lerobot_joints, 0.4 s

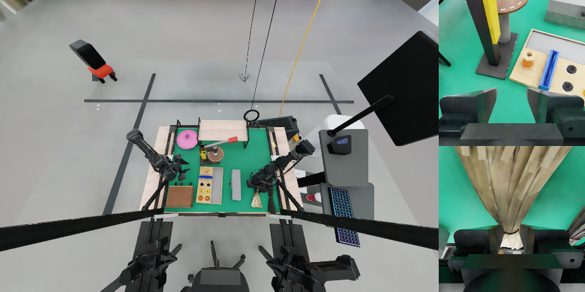R joints 31 85 25 -2 -30 -48, -214 -269 19, -63 10 -77, -8 -99 -7, 22. L joints -43 51 32 -46 -39 126, -50 249 131, 24 -67 -71, -94 -33 -1, 41. Camera -281 18 1024, 41 0 -91, 1 -100 0
{"right_j1.pos": 30.9, "right_j2.pos": 84.9, "right_j3.pos": 25.4, "right_j4.pos": -2.0, "right_j5.pos": -30.1, "right_j6.pos": -48.0, "right_grip.pos": 28, "left_j1.pos": -43.3, "left_j2.pos": 51.1, "left_j3.pos": 31.6, "left_j4.pos": -46.2, "left_j5.pos": -39.4, "left_j6.pos": 126.1, "left_grip.pos": 51}

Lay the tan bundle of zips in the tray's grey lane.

{"right_j1.pos": 23.1, "right_j2.pos": 87.7, "right_j3.pos": 47.1, "right_j4.pos": -25.2, "right_j5.pos": -33.0, "right_j6.pos": -60.7, "right_grip.pos": 7, "left_j1.pos": -43.3, "left_j2.pos": 51.1, "left_j3.pos": 31.6, "left_j4.pos": -46.2, "left_j5.pos": -39.4, "left_j6.pos": 126.1, "left_grip.pos": 53}
